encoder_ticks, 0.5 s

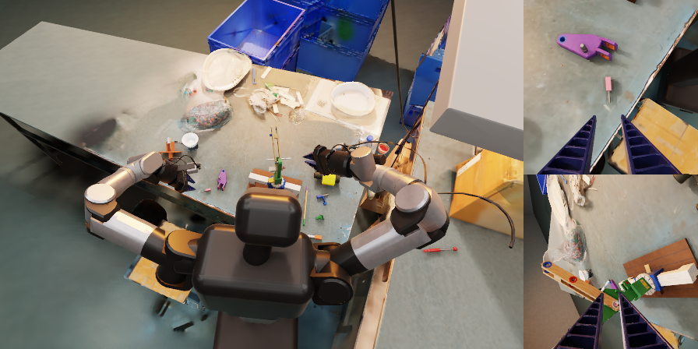R joints 27 -140 -19 -114 156 19 -90, 459 -165 247, 54 55 -64, -46 -44 -77, 21. L joints -69 94 -83 -92 -48 -50 -14, 381 317 77, 15 -48 -86, -96 -29 -1, 33. Camera -172 -22 1221, 49 3 -87, 8 -100 1
2351,460,1828,752,3828,2260,1029,21,1265,3113,1108,998,1499,1483,1885,33

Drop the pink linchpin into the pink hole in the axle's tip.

2351,460,1828,752,3828,2260,1029,22,1291,3061,1080,1000,1467,1561,1848,23
